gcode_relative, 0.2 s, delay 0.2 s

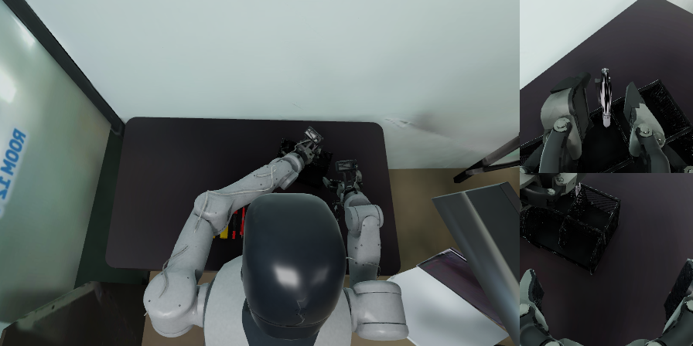R 453 -247 196, 80 13 -59, 15 -99 -1, 121. L 604 -173 154, 69 -60 -40, -68 -73 -7, 30. Camera 29 35 1310, 36 2 -93, 3 -100 -1

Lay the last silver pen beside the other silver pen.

T2 G91 G1 X-0.7 Y1.4 Z0.3 A0.0 B-0.1 C0.1 S3.4
